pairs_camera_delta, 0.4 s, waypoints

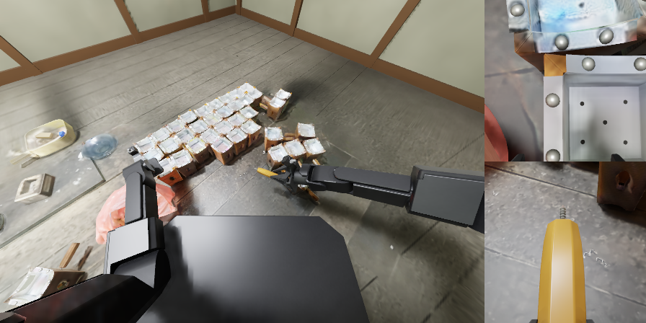R 127 54 579, -75 1 66, 41 -79 47, 22. L -399 40 657, -26 5 97, 81 -53 24, 40. Base. Camera 769, 1 -50 -87

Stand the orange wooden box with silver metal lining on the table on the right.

R: position x=+0 y=+0 z=-1 rotation rx=+0.0 ry=+0.1 rz=-0.4 grip=-22 | L: position x=-4 y=+4 z=+0 rotation rx=+0.2 ry=-0.3 rz=-0.3 grip=+1 | base forward=+0 left=+0 turn_left=+0.0
